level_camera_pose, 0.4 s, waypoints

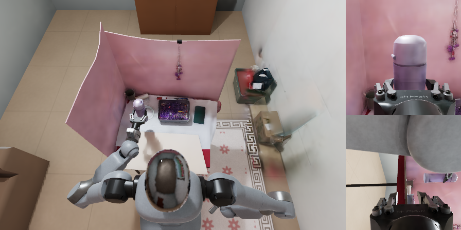R 128 1287 200, -74 3 67, -2 -100 2, 42. L -212 1027 592, 10 15 98, 99 0 -10, 69. Camera 1294, 0 88 47, 100 0 0
R532822300426503567498400502042 L447757398510515598599500490069

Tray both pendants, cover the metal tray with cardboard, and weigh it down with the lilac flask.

R532823301426500567500400500043 L447757398511514598599500488028
